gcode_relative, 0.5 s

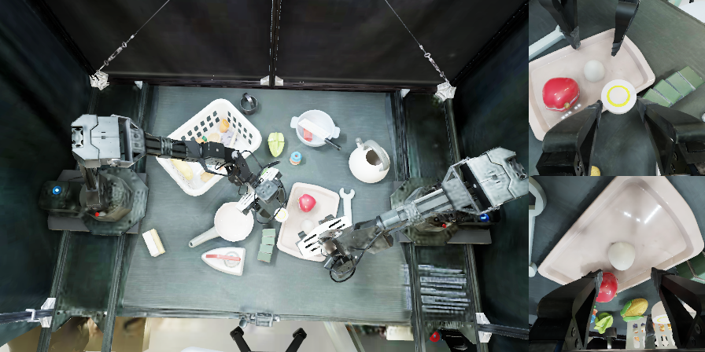R -71 -126 59, 26 17 -95, -52 86 1, 52. L -27 -25 77, -51 -61 -60, -76 65 -1, 37. Camera -233 18 1056, 30 0 -95, 3 -100 1

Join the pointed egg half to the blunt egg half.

T1 G91 G1 X8.7 Y5.6 Z-29.5 A0.0 B0.0 C0.0 S51.9
T2 G91 G1 X0.0 Y0.0 Z0.0 A0.0 B0.0 C0.0 S20.0
